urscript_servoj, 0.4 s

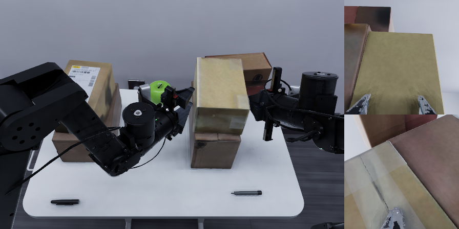R joints 2 76 30 16 -29 92, 362 -208 193, 73 51 -45, -54 3 -84, 0. L joints -48 121 46 74 -8 -88, 367 -67 185, 77 -64 -4, 2 -3 100, 45. Camera -120 -4 698, 65 -3 -76, -2 -100 2
servoj([0.0349, 1.3184, 0.5286, 0.2862, -0.5140, 1.6143]) # right
rq_move(255) # right
servoj([-0.8393, 2.1172, 0.8114, 1.2882, -0.1415, -1.5315]) # left
rq_move(126) # left

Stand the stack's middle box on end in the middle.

servoj([-0.0077, 1.1553, 0.6214, 0.0761, -0.4753, 1.5996]) # right
servoj([-0.7233, 1.7900, 0.7229, 1.0080, -0.0322, -1.5248]) # left
